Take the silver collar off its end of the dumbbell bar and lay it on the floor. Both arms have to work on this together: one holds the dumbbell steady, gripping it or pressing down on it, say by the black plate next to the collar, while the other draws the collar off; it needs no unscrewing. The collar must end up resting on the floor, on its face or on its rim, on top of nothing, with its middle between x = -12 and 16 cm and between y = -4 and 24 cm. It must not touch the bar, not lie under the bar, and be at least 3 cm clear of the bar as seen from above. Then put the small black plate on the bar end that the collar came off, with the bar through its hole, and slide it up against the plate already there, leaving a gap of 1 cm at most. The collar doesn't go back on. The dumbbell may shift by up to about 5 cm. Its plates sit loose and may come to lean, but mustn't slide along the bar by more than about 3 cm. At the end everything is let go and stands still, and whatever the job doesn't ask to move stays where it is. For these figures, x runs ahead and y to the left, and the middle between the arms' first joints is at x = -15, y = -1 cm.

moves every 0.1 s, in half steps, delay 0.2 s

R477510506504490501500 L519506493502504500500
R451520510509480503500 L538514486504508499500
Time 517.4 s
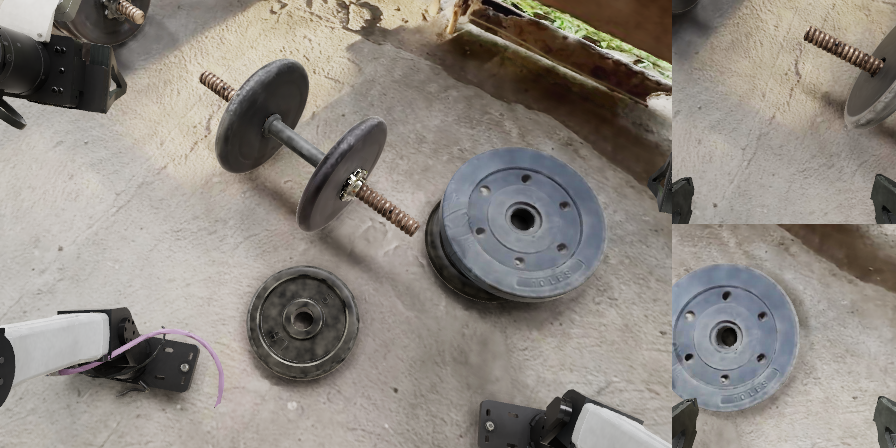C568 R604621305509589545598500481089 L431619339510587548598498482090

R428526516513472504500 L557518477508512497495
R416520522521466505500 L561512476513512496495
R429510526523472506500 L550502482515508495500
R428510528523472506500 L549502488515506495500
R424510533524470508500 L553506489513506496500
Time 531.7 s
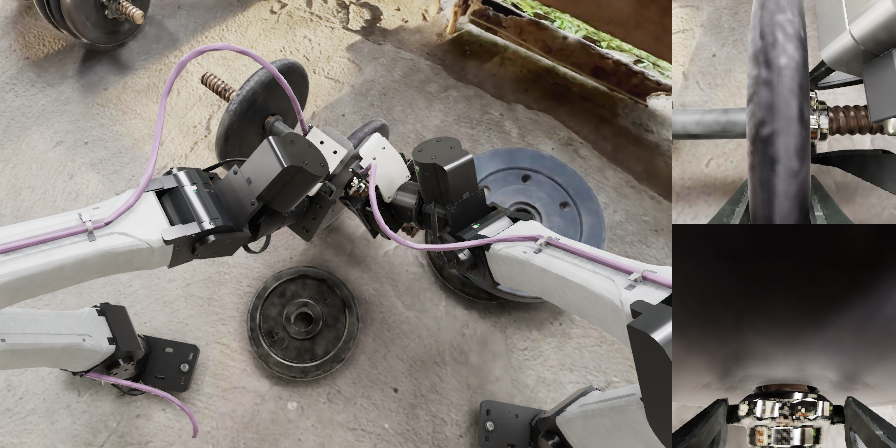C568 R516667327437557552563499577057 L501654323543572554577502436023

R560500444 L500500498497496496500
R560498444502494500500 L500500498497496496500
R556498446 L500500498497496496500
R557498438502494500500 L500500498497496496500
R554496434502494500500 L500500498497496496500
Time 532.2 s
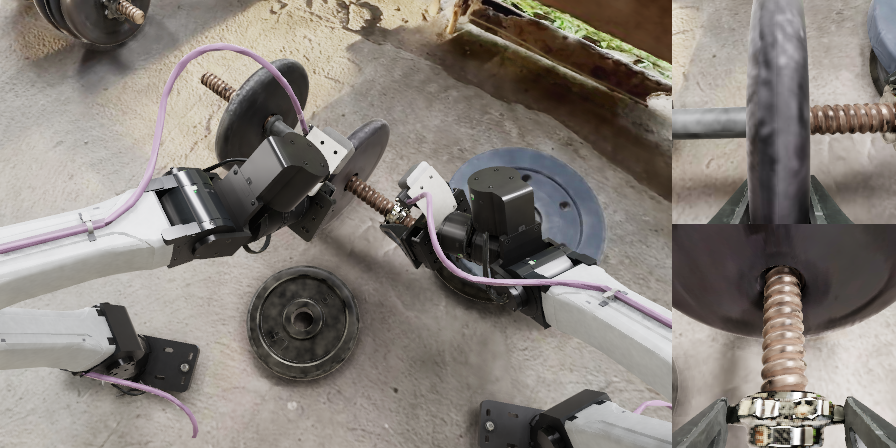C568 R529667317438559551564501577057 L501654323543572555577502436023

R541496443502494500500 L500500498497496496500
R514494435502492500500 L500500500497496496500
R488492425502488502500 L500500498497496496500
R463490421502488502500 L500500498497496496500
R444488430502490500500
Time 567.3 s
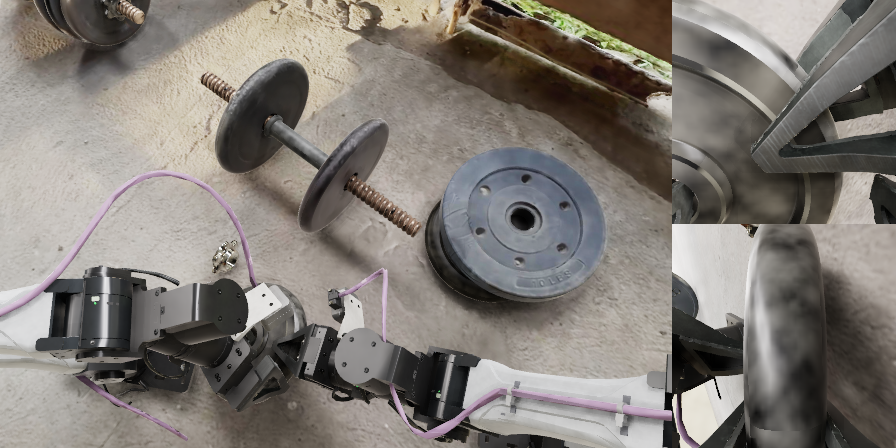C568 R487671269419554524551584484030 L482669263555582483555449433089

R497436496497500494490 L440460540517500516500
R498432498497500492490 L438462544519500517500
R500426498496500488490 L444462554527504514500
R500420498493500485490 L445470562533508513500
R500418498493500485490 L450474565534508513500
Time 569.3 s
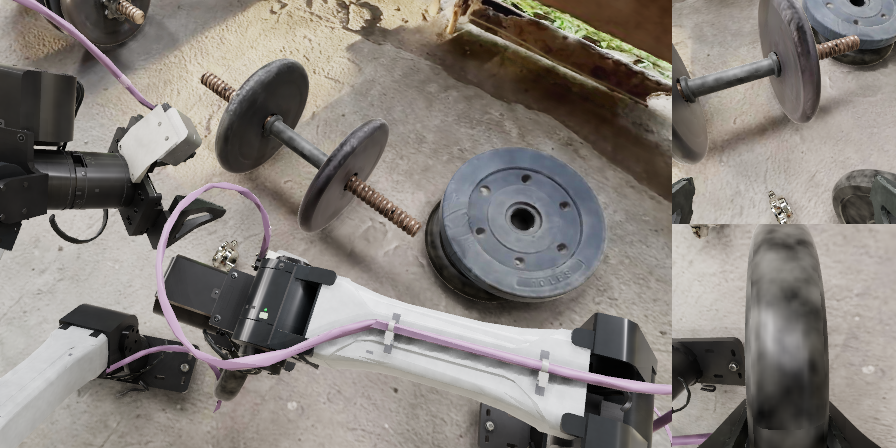C568 R477658271477597506592524470030 L467631313569565532547492412089

R509350494504498512490 L489496518507502507500
R515354493505498519490 L491500510504500510500
R511358494508498525490 L489502508502498510500
R502356498509498531490 L489504508502498510500
R494350501510498535490 L489504508502498510500
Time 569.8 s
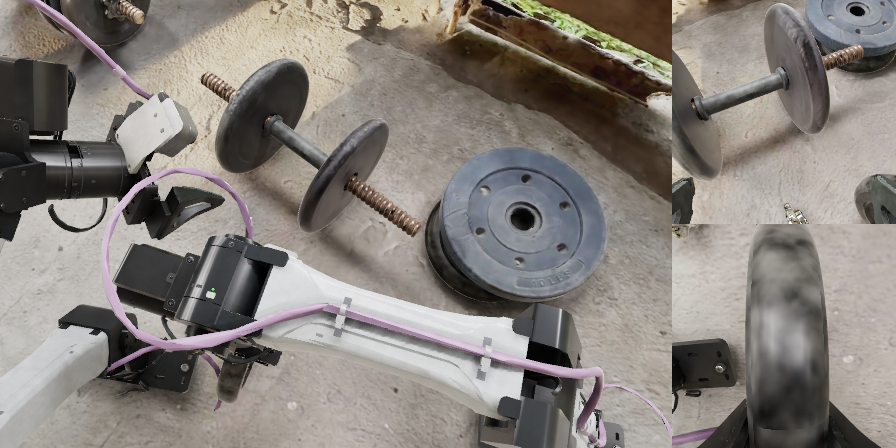C568 R479655271492600501595508469030 L467629316571562533545496411089

R488352502512498539490 L489506506500498510500
R490352502512498539490 L489506506500498510500
R496358499512498537490 L489506506500498510500
R502358498512498535490 L489506506500498510500
R504360497510498535490 L489506506500498510500
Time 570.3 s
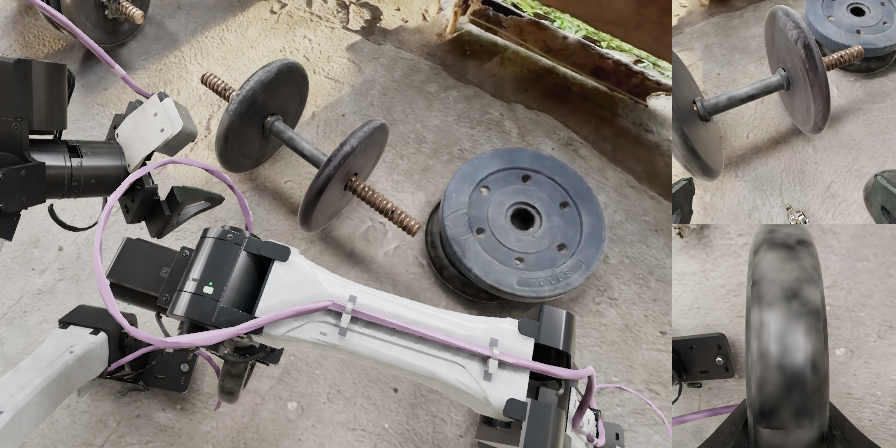C568 R479650271491600502595509469030 L467629316571562534545497411089

R502366498510498535490 L489506506500496510500
R502368498510498535490 L488508504497496509500
R500370498512498535490 L488508502497496509500
R500372498512498535490 L488508502497496509500
R498376500512498535490 L488508502497496509500
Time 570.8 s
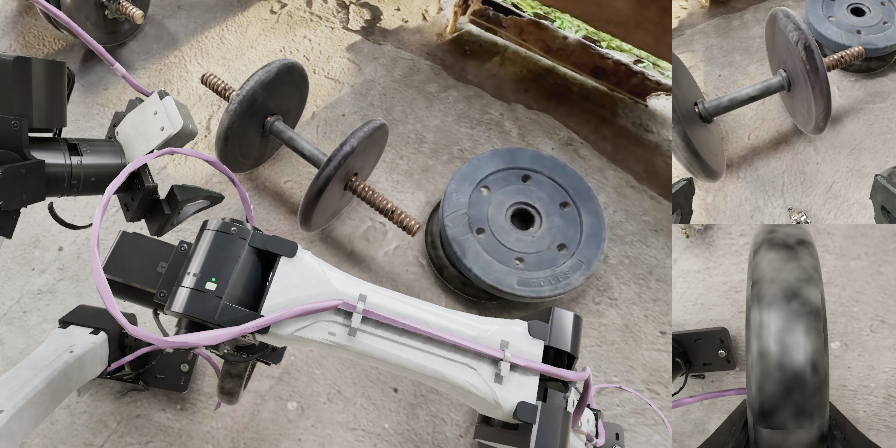C568 R480646270491600501595509469030 L467629316571562534545498411089

R498380500512498535490 L488508502497496509500
R500384500512498535490 L488508502497496509500
R500386500512498535490 L488510504497496509500
R500386500512498535490 L490510502497496509500
R500386500512498535490 L492508501499496506500
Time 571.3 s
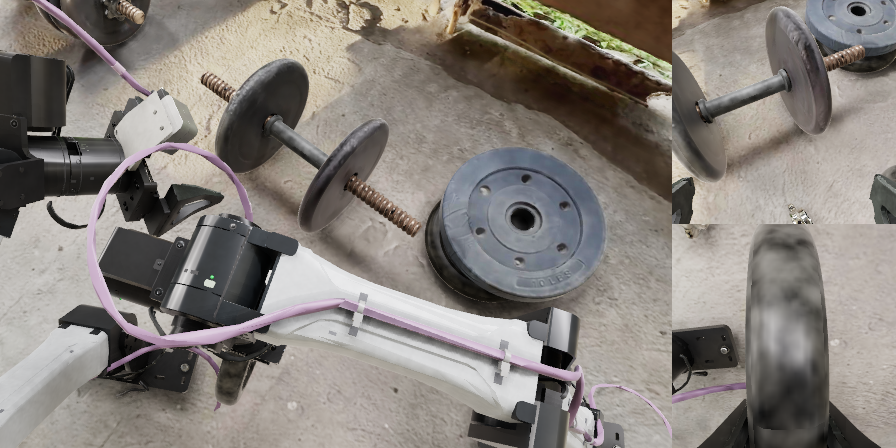C568 R480645270491600501595509469030 L466629316570563534545498411089

R498386500512498535490 L494506501
R498386500512498535490 L496504501
R498386500512498535490 L496504501
R498386500512498535490 L498502498
R498384500512498537490
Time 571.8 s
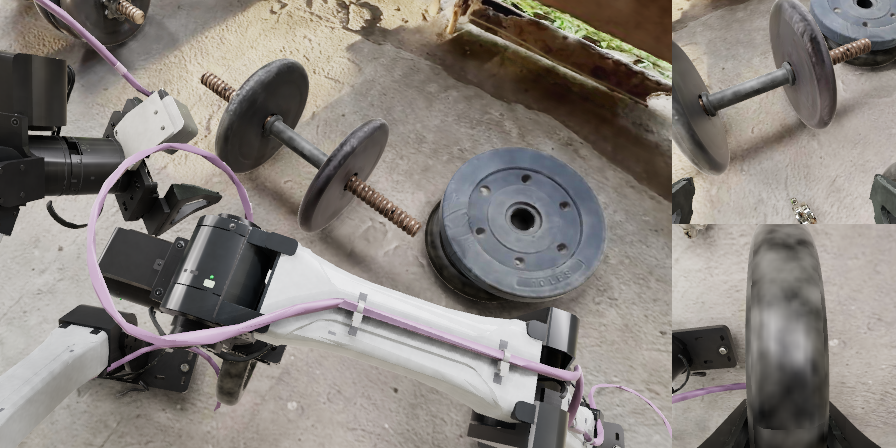C568 R480645270492600501595508469030 L465630317568565534546499411089

R498388500512500535490
R498394500512500535490
R500394500511500533490
R500394500511500533490
R500394500511500533490
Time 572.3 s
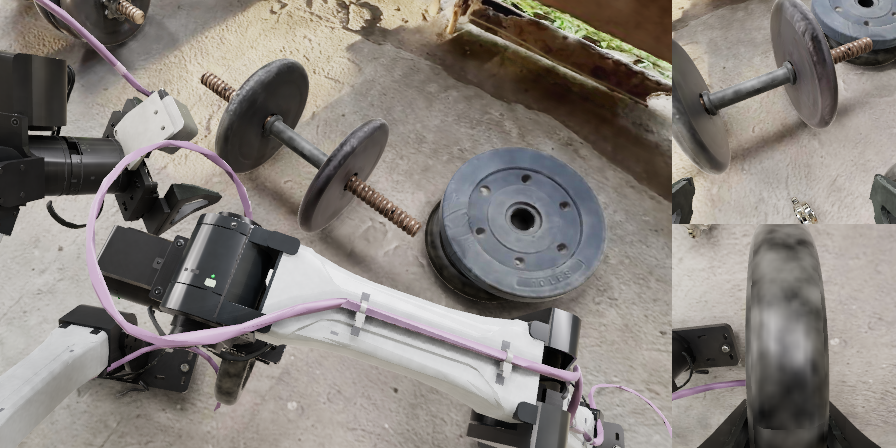C568 R480644270491600501595509470030 L465630317568565535546499411089

R498394500511500533490
R498396500512500535490
R498402500509500533490
R500408500509500531490
R502408500509500531490
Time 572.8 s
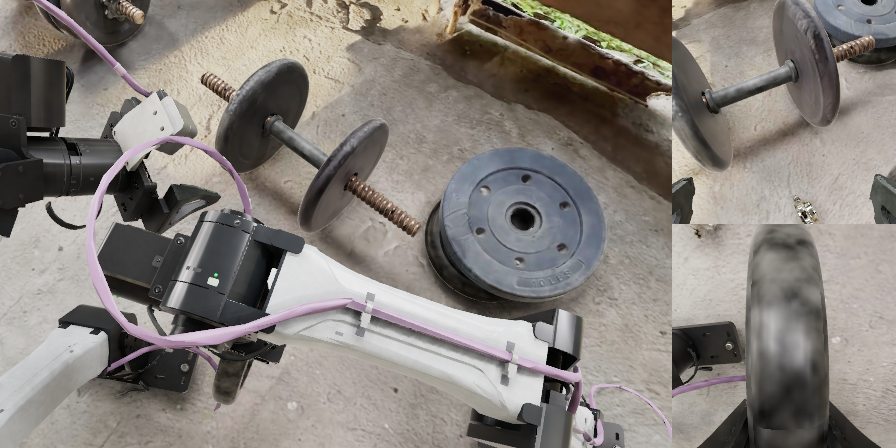C568 R480642271490599502595511470030 L465630317567565535547500412089

R502408500509500531490
R525412492508500523490 L518512489501500494500
R548416486505500517490 L537520478504500487500
R578422481504498513490 L556532469509500482500
R602422477504498510490 L562534472511496478500
R596414478504496513490 L551520492511492480500
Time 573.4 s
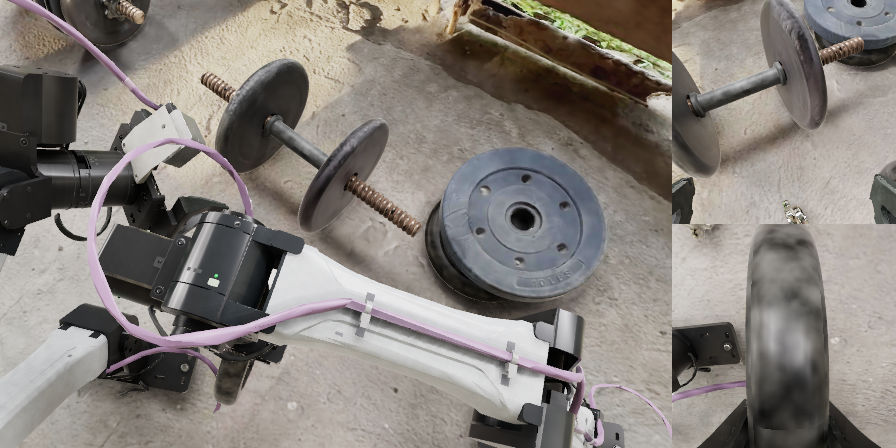C568 R482644270492600501595508470030 L470633311571563533544498410089

R597414484505494517490 L551516500513488478500
R598424494507494521490 L555512503514486475500
R589434500507494521490 L553518500513488478500
R594446505507492519490 L555514499514486475500
R594454507507490517490 L557506503518482471500
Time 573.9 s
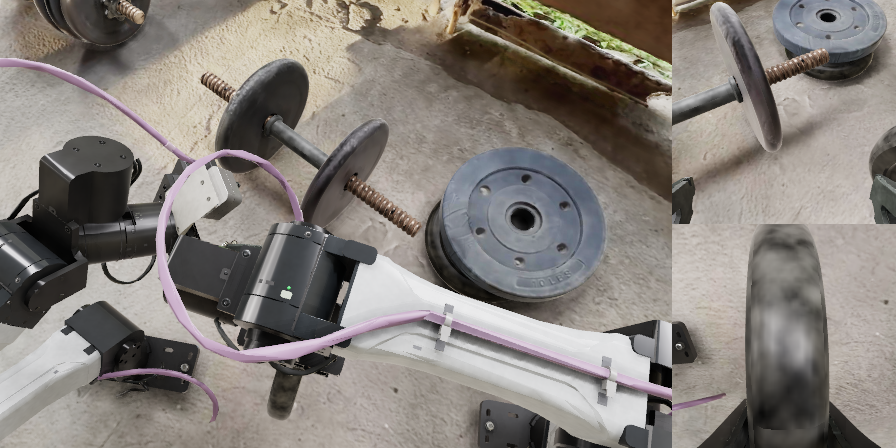C568 R499641267495600499596505472030 L481642302578554532539498408089

R584460507507490519490 L555504501516484473500
R586462504507488519490 L557504501516482471500
R587466502507486519490 L559500503517480467500
R577468502507486519490 L555500503517482469500
R579472501507486517490 L551498504515482469500
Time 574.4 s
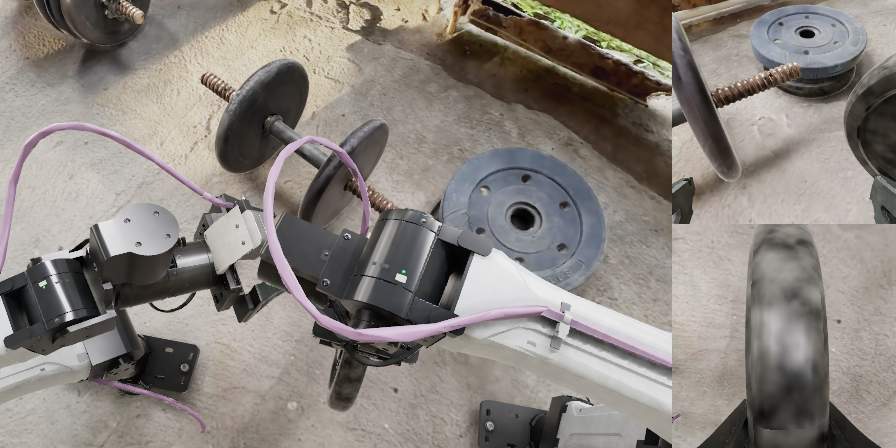C568 R514642269495600500597505476030 L491647296583544535539499408089

R581478501505486517490 L548486508515482467500
R573482498505486517490 L542480507513484467500
R575486502505486517490 L534478507512486472500
R574488506505484517490 L526474508510486474500
R554488505505484517490 L518472509508488476500
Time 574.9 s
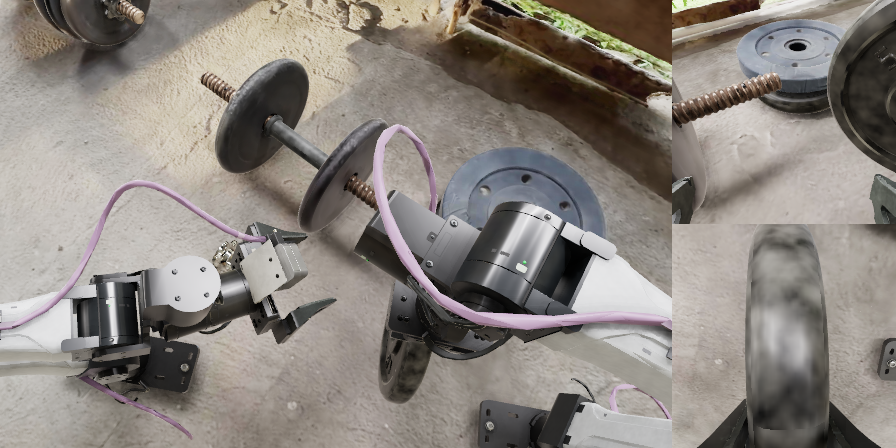C568 R533642272492600501598508480030 L501654292585535539542501409089

R543494517506484521490 L508478511505490481500
R533498527506484525490 L502482512504492485500
R521504541505486534490 L499488508502494489500
R509504555510486539490 L499492506503496493500
R489494542512486537490 L497496507501496496500
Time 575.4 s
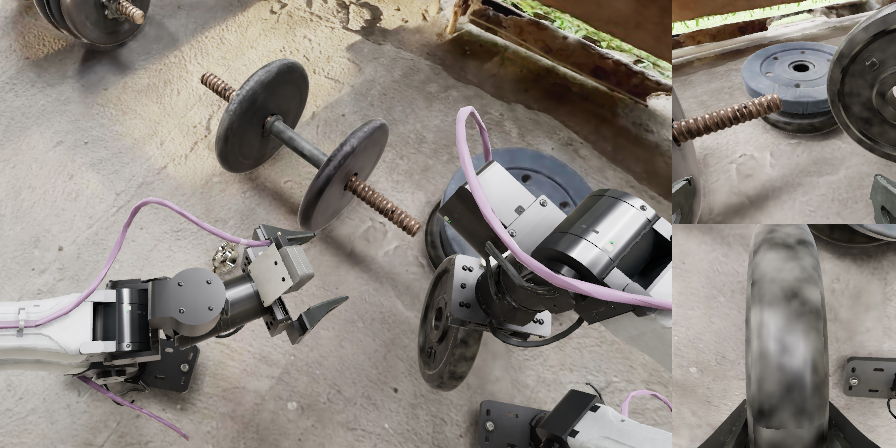C568 R545645276488599499598511481030 L503651293586528543544500410089

R472490541512484539490 L499498504501496496500
R463488534511484541490 L499498504501496496500
R462490530507486541490 L499498504501496496500
R464494528504488538490 L499498504
R462494526503490534490 L499498504
